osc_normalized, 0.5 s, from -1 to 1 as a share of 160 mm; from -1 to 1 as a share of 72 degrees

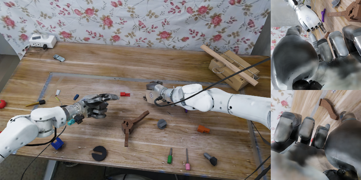R 634 -100 52, 48 -11 -87, -22 -97 0, 36, tips 29 -136 246, 29 -181 246, 29 -143 144, 51 -138 138, 63 -148 117. L 515 70 186, 5 -100 8, 57 -3 -82, 29, tips -43 150 229, -42 188 229, -14 157 133, 6 159 130, 23 168 117. Camera 36 -36 891, 60 4 -80, 6 -100 0

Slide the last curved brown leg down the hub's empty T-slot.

[0.057, 0.021, -0.079, -0.002, -0.007, 0.012, 0.20, 0.000, 0.000, 0.000, 0.000, 0.000, 0.000, 0.000, 0.000, 0.000, 0.000, 0.000, 0.000, 0.000, 0.000, 0.000, 0.000, 0.000, 0.000, 0.000, 0.000, 0.000, 0.33, 0.000, 0.000, 0.000, 0.000, 0.000, 0.000, 0.000, 0.000, 0.000, 0.000, 0.000, 0.000, 0.000, 0.000, 0.000]
